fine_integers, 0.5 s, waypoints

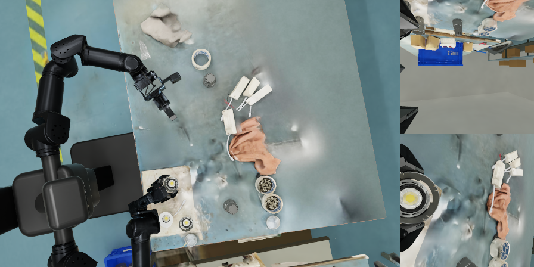R 366 -66 121, 67 22 -71, 31 -95 1, 73. L 453 208 294, 42 -91 1, 0 1 100, 106. Camera 536 85 1464, 1 4 -100, 98 -20 0
36648,-6552,12105,-27634,-4459,-11486,7288,45250,20753,29448,15371,3448,3408,10635

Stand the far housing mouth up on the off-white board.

36499,-6445,8846,-27624,-4404,-11410,4826,45251,20753,29454,15356,3442,3418,10624
